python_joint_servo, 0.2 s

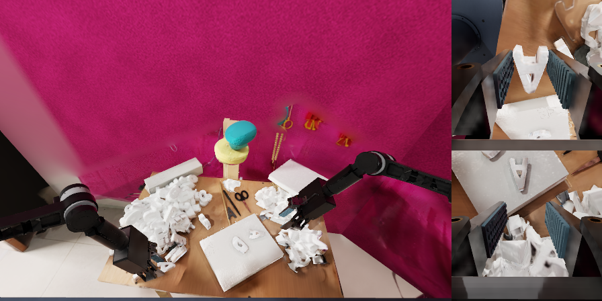R joints -23 40 -79 104 57 -67, 498 -215 129, 3 44 -90, 100 -7 0, 40. L joints 30 31 -108 106 -57 28, 357 209 88, 5 -26 -97, 98 22 -1, 33. Torso joints 270. Base. Camera 107 0 838, 73 0 -68, 0 -100 1
right.servo_j([-0.407, 0.703, -1.374, 1.815, 0.991, -1.165])
right.gripper.move(0.040)
left.servo_j([0.521, 0.534, -1.892, 1.844, -1.003, 0.481])
left.gripper.move(0.033)
torso.move(0.270)
base.move(0.000, 0.000, 0.000)

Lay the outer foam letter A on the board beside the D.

right.gripper.move(0.042)
left.servo_j([0.519, 0.737, -1.797, 1.901, -1.037, 0.372])
left.gripper.move(0.029)
base.move(0.000, 0.000, 0.001)
